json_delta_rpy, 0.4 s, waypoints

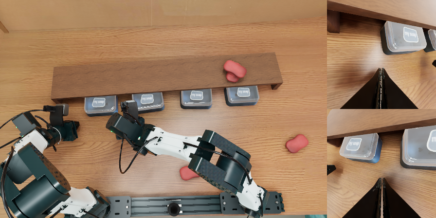R 297 178 42, 54 36 -76, 21 -93 -29, 0. L 295 361 38, 56 -33 -76, -10 -94 33, 0. Camera 20 36 903, 35 -1 -94, -3 -100 -1

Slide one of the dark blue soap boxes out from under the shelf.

{"right": {"position": {"x": 26.1, "y": 9.1, "z": -11.9}, "rotation": {"roll": 1.8, "pitch": 0.0, "yaw": -0.2}}, "left": {"position": {"x": 21.4, "y": -0.8, "z": -1.8}, "rotation": {"roll": -1.1, "pitch": -1.7, "yaw": -0.8}}}
